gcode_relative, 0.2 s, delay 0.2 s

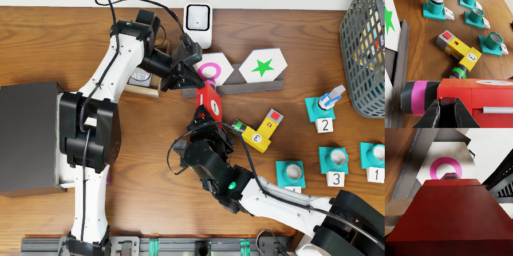R 316 -23 146, 94 3 -35, 27 55 79, 76. L 406 6 159, -19 -85 -49, -95 4 30, 12. Camera 26 34 900, 33 -2 -94, 0 -100 2

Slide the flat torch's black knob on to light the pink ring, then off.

T1 G91 G1 X0.5 Y-1.5 Z-0.7 A0.0 B0.0 C0.0 S34.2
T2 G91 G1 X-3.7 Y-1.1 Z2.5 A-0.4 B0.6 C-0.1 S0.0
